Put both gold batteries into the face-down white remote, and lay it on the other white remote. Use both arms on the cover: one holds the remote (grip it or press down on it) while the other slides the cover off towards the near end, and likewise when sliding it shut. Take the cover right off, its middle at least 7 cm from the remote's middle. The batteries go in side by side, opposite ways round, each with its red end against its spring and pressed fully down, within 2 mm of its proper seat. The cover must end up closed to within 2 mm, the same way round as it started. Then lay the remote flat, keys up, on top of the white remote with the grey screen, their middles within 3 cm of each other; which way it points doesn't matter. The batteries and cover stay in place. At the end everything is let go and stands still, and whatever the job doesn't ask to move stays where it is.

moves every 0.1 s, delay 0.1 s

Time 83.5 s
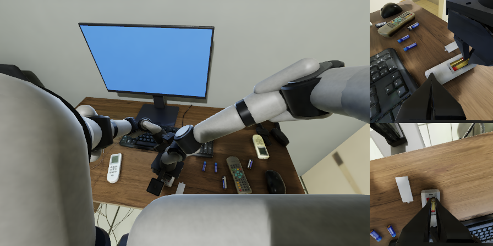C545 R482640316484598491407488536009e559534310 L493639336555562444427503431000e451555304

R502500504 L496506493
R502500503 L496506493
R502500503 L496506493
R502500503 L496506493
R502500503 L496506493
R502500503 L496506493
R502500503 L495506493
R502500503 L495506493
R502500502 L496506493
L496506493
L496506493
L495506492
L495506493
L496506493
R498501496501502500500 L496506493
R497502494502504500500 L495506493
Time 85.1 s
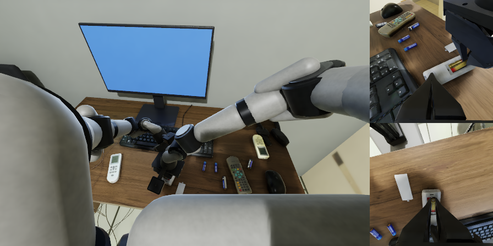C545 R483640318485599494408488538009e559534310 L493639337556562444427504431000e451556304

R496501493 L495506492
R496501492501500500500 L495506492
R495501493502500499500 L495505492
R496502493503500499500 L495505493
R496502493504499499500 L495505492
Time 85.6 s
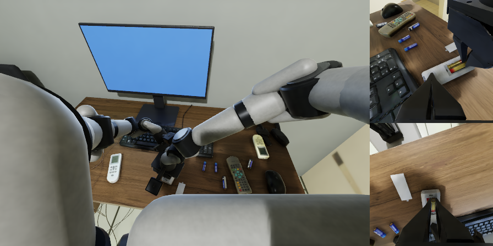C545 R483640318487599500410488542009e558534310 L493639337556562444427504431000e452556304

R496502493505498498500 L495505492
R496502492504498498500 L495505492
R496501492 L495506493
R497501492 L495505493
R497501492 L495505493
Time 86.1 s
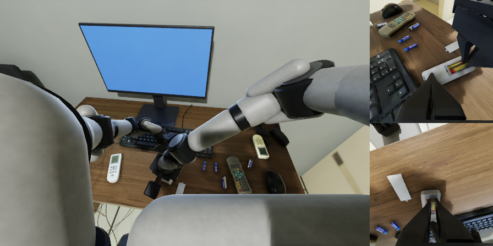C545 R482641318490599506410488541009e555534310 L493639336556562444427504431000e452556304

R497501492 L495506493
R497501493 L495505493
R498501493 L494505493
R498501493 L495505493
R499501494 L495506493
R499501494 L495505493
R499501495 L494505493
R500500497 L494505493
R500500497 L495505493
R500500498 L495505493
L495505493
L495505493
R500500499500500500507 L495505493
R499499500500501500507 L495505493
R500498500500501500505 L495505493
R500497500 L495505493
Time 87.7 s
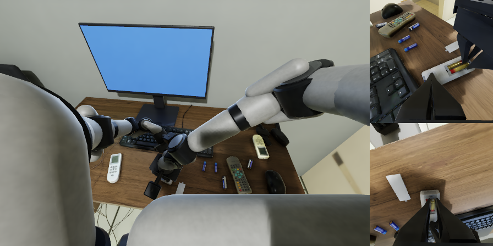C545 R482641319489599507409487540013e555534310 L493639336556562444427504431000e452556304

R501493501499501499500 L495505493
R501488502499500498500 L495505493
R500489504499501495500 L495505493
R499492509500502493500 L495505493
R496492509499501492500 L495505493
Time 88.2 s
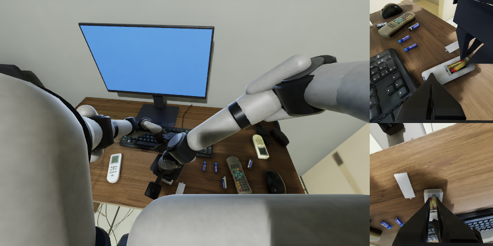C545 R484640318497600505408495540014e554532310 L493639336556561444427504432000e452556304

R495492510500501494500 L494505493
R494493508 L494505493
R493494503 L495505493
R494495502 L495505493
R494495503 L494505493
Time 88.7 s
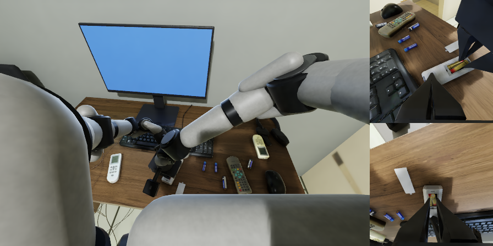C545 R484639320503600505408501540014e551531310 L493639336556561444427504432000e452556304

R495495503 L494505493
R496496502 L495505493
R498497501 L494505493
R499498501 L494505493
R499498501 L495505493
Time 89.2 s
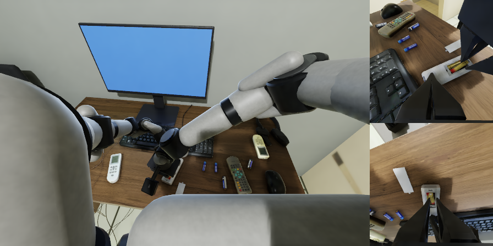C545 R483638320502600505409500541014e551531310 L493639336556561444427503432000e452556304

L495505493
L494505494
L494505494
L494505494
R500500496496496504506 L495507492
R501501493492492508506 L495509491
R505502498493494509500 L495508491
R507504502495495507500 L495508492
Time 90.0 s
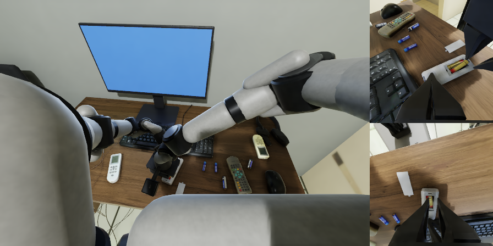C545 R483638318495600496406496533019e554531310 L493639336555562444427503432000e452556304

R503505502498497504500 L495508491
R501507502 L495508492
R501508500500499501500 L495508492
R501506501 L495508492
R500503500 L495508492
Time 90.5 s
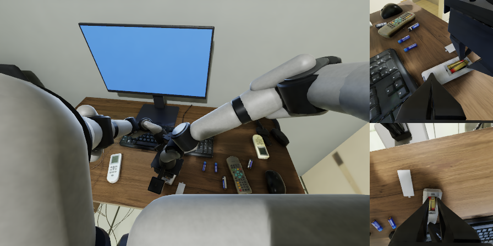C545 R484640318491599493405494531019e557533310 L493639336555562444427503432000e452556304

L495508492
L495508492
L495508492
L495508492
L495508492
L495508492
